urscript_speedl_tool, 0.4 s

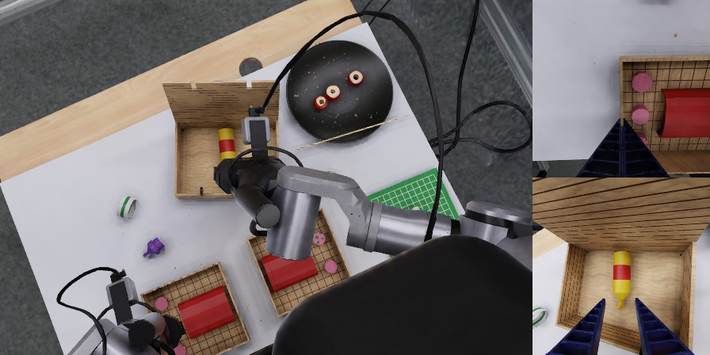R -54 1056 206, -34 81 47, 94 32 13, 39. L -197 1087 -101, -3 100 8, 92 0 38, 3. Camera 1129, 0 99 17, 100 0 0

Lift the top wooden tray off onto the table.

speedl(in_tool([-0.010, 0.000, 0.025, 0.02, 0.05, 0.01]), a=5) # right
rq_move(156) # right
speedl(in_tool([0.001, -0.001, 0.006, 0.01, -0.02, 0.00]), a=5) # left
rq_move(211) # left
